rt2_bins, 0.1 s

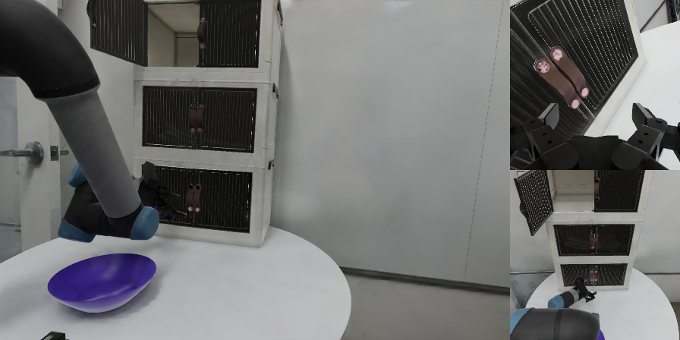R 815 -16 132, 71 -57 -42, -71 -58 -41, 85. Camera 45 -376 351, 98 16 -11, 17 -98 5

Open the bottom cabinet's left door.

0 127 128 128 129 129 128 1
